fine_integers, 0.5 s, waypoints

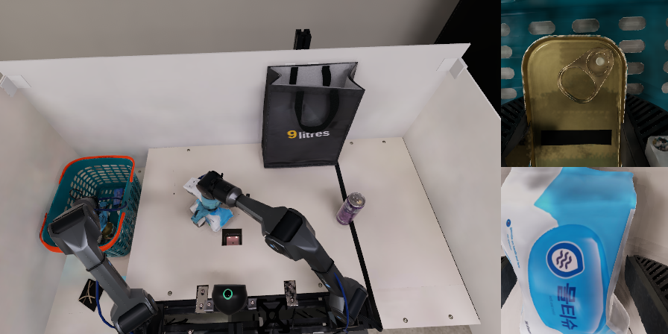R 329 107 176, 10 13 -99, 77 -64 0, 84. L 329 557 27, -1 22 -97, 100 -6 -2, 53. Camera -87 -21 1114, 54 -2 -84, -5 -100 -1
32867,10731,17645,-27737,-12966,-2220,8388,32882,55699,2664,-21566,-20310,-2182,5325

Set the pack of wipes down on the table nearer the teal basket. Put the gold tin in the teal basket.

32863,10594,17299,-27799,-12984,-2075,9478,32769,55655,2443,-21564,-20313,-2152,6630
